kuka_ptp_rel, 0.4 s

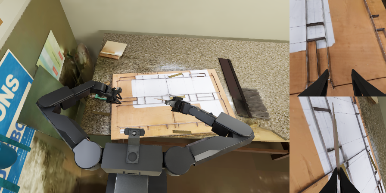R joints -95 67 108 -117 -41 10 26, 444 -214 120, 64 47 -61, 75 -20 63, 3. L joints 97 -50 -106 92 82 -48 -32, 420 138 126, -2 -67 -74, -100 2 1, 37. Camera -184 -46 1088, 56 1 -83, 5 -100 2

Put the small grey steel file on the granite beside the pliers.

R: PTP_REL {A1 3.20, A2 -5.94, A3 -0.42, A4 -4.75, A5 6.73, A6 -10.37, A7 5.13}
R: GRIP(0.3)
L: PTP_REL {A1 0.50, A2 4.93, A3 0.35, A4 0.55, A5 3.34, A6 6.16, A7 -0.86}
L: GRIP(37.9)
